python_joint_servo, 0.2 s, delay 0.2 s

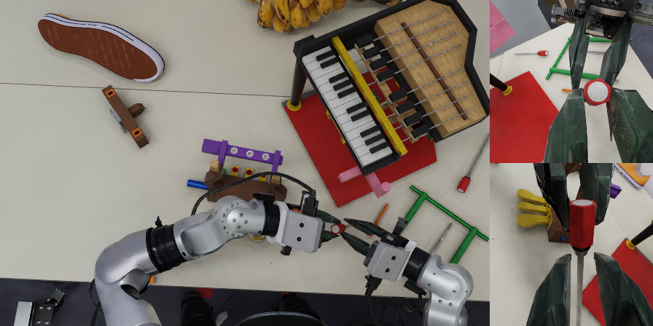R joints 3 -30 -27 -40 8 17 74, 232 -133 134, 54 76 -35, 82 -38 44, 18. L joints -65 39 -52 -19 -37 25 -35, 228 -108 158, -5 -92 -38, -92 20 -35, 16. Camera 87 38 933, 31 0 -95, -2 -100 0
right.servo_j([0.044, -0.522, -0.467, -0.692, 0.132, 0.294, 1.295])
right.gripper.move(0.018)
left.servo_j([-1.139, 0.675, -0.906, -0.331, -0.652, 0.443, -0.616])
left.gripper.move(0.016)

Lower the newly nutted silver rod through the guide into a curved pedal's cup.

right.servo_j([0.082, -0.544, -0.586, -0.684, 0.212, 0.276, 1.361])
left.servo_j([-1.242, 0.751, -0.802, -0.363, -0.824, 0.653, -0.599])
left.gripper.move(0.000)
